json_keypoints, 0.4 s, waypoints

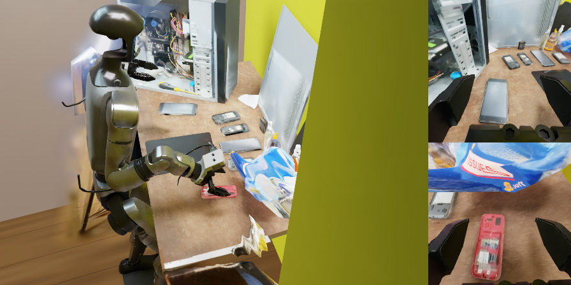R 244 -247 72, 80 -8 -59, -17 -98 -11, 82. L 165 279 178, 90 -35 -25, -35 -93 4, 82. Camera -72 -1047 917, 26 73 -63, 94 -34 -1
{"right": {"points": [147.8, -237.7, 143.3, 252.9, -197.0, 77.7, 235.1, -296.6, 66.5]}, "left": {"points": [56.3, 320.8, 207.9, 146.6, 231.1, 179.6, 182.5, 326.2, 175.5]}}

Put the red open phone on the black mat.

{"right": {"points": [143.1, -191.8, 133.4, 240.6, -167.7, 50.2, 211.4, -265.3, 50.1]}}
